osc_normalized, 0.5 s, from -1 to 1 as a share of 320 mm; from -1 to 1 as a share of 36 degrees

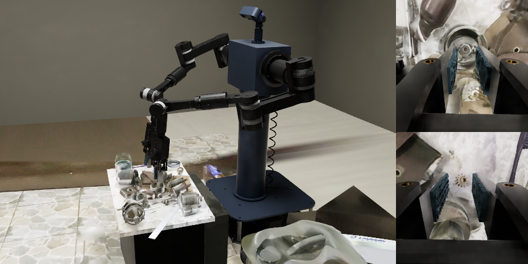R 555 -80 49, 21 3 -98, 17 -99 0, 27. L 560 142 76, 9 -4 -100, 25 -97 6, 21. Camera 951 1737 894, -32 -88 -34, -94 34 0

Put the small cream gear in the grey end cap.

[0.005, -0.003, -0.017, 0.003, 0.002, -0.037, 0.32, -0.005, 0.018, 0.007, -0.009, 0.006, 0.011, 0.50]
